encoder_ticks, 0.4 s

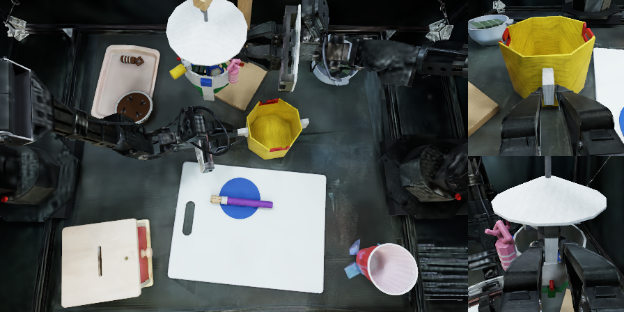R joints -37 0 38 -45 -46 35, 195 -10 269, 10 99 -3, 100 -10 -1, 13. L joints 11 28 44 -1 -61 1, 98 -21 67, 20 -96 -20, -98 -20 -1, 12. Camera -117 2 721, 24 -2 -97, -1 -100 1
1624,2045,2475,1533,1523,2452,13,2173,2362,2546,2033,1352,2054,12

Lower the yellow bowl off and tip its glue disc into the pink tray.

1624,2045,2475,1533,1523,2452,0,2176,2382,2544,2041,1339,2052,36
